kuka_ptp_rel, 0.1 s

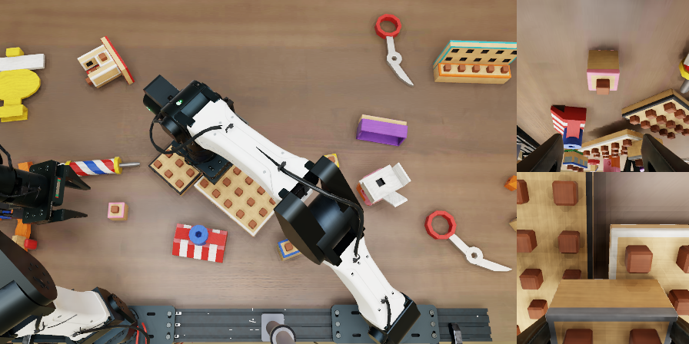R joints 48 134 119 -75 -2 88, 303 91 67, -3 1 -100, -65 -76 1, 63. L joints 36 96 66 -79 25 -51, 218 315 110, 1 -51 -86, 100 2 0, 51. Camera 32 -2 896, 29 -1 -96, 0 -100 1

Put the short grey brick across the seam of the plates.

R: PTP_REL {A1 0.16, A2 0.23, A3 0.08, A4 0.32, A5 0.35, A6 0.32}
R: GRIP(47.2)
L: GRIP(51.6)
